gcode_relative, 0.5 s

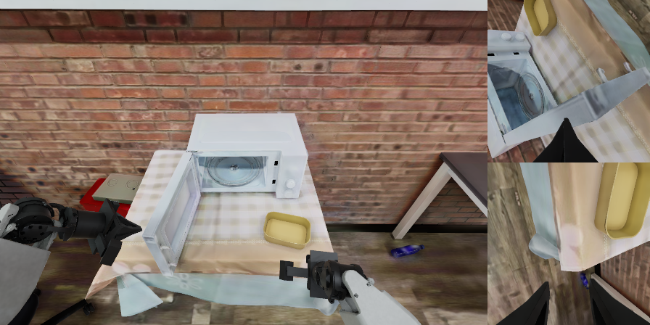R 441 -133 174, 46 0 -89, 88 -10 46, 34. L 492 325 305, 37 -60 -71, -52 50 -69, 0. Base. Camera 156 60 830, 74 0 -67, 0 -100 0

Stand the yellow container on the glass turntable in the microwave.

T1 G91 G1 X0.0 Y0.0 Z0.0 A0.0 B0.0 C0.0 S35.2
M100 (base) 24.9 3.8 0.1
